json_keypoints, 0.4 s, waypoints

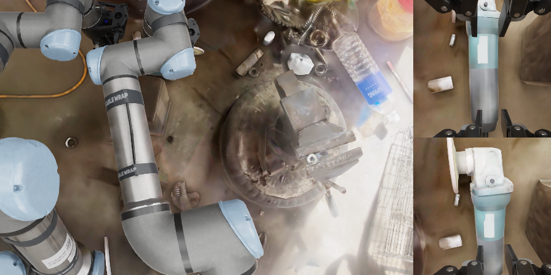R 644 366 153, -13 19 -97, -88 -48 3, 28. L 588 458 149, 1 -19 -98, -87 -48 9, 25. Camera 387 -6 1242, 13 10 -99, 58 -81 0
{"right": {"points": [659.4, 343.6, 269.5, 664.4, 377.6, 152.1, 622.7, 354.8, 153.3]}, "left": {"points": [587.2, 480.9, 267.3, 568.6, 447.4, 151.4, 607.6, 468.6, 147.6]}}

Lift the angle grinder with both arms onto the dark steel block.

{"right": {"points": [657.3, 339.7, 171.0, 684.4, 385.3, 52.8, 600.0, 336.3, 54.9]}, "left": {"points": [578.5, 490.1, 168.7, 541.1, 442.7, 53.9, 626.4, 491.2, 48.2]}}
